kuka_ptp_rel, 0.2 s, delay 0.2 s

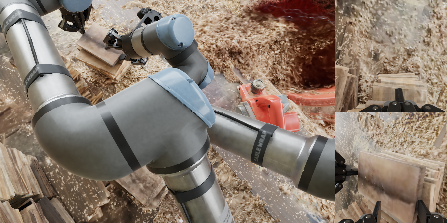R joints -37 -141 -62 -23 93 81, 674 407 134, 38 58 -72, -32 -65 -69, 53. L joints -63 -137 -51 -81 93 -25, 776 519 120, 0 5 -100, 78 -62 -3, 0. Camera 194 281 811, 37 -3 -93, -9 -100 0

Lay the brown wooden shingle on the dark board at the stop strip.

R: PTP_REL {A1 0.00, A2 0.21, A3 -0.05, A4 -0.11, A5 0.00, A6 0.00}
R: GRIP(52.2)
L: PTP_REL {A1 -0.01, A2 0.03, A3 0.34, A4 -0.43, A5 0.00, A6 0.00}
